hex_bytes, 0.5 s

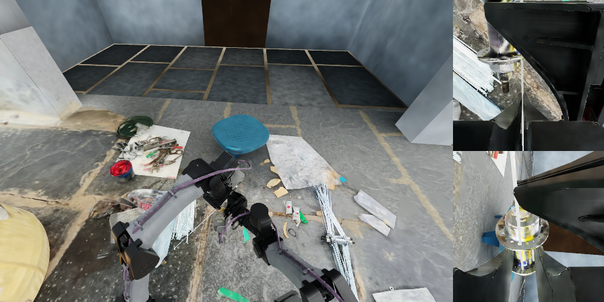R 6 655 401, -72 11 68, -7 -99 9, 23. L -35 637 339, 21 95 24, 72 1 -69, 1. Camera 876, 0 71 70, 100 0 0

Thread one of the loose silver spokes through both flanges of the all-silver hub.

800800800800800800FFF8298028187FE80481DFFF
